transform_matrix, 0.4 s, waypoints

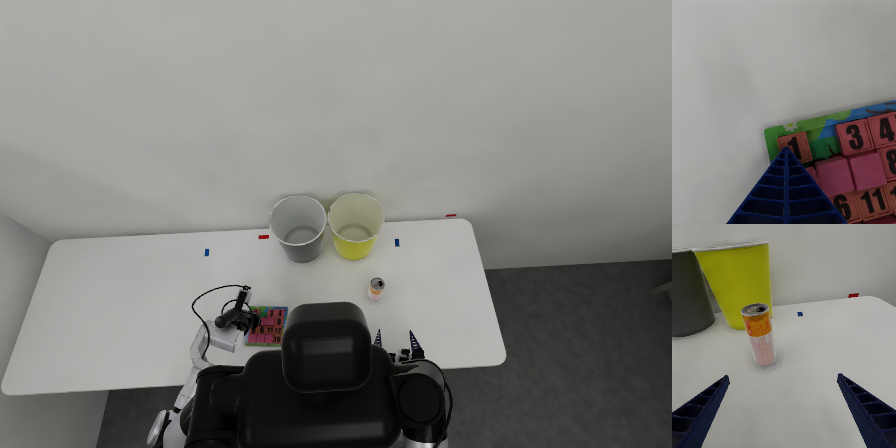R 187 -243 132, 98 -7 -19, -8 -99 -7, 103. L 315 264 20, 50 -15 -86, -28 -96 0, 0. Camera -32 -39 1346, 47 -2 -88, -6 -100 -1
right matrix: 0.188 -0.082 0.979 0.187 -0.083 -0.994 -0.068 -0.243 0.979 -0.069 -0.194 0.132; gripper: 0.103
left matrix: 0.821 -0.284 0.495 0.315 -0.242 -0.959 -0.149 0.264 0.517 0.003 -0.856 0.020; gripper: 0.000

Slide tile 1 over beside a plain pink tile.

left matrix: 0.826 -0.283 0.488 0.301 -0.245 -0.959 -0.142 0.260 0.508 -0.002 -0.861 0.037
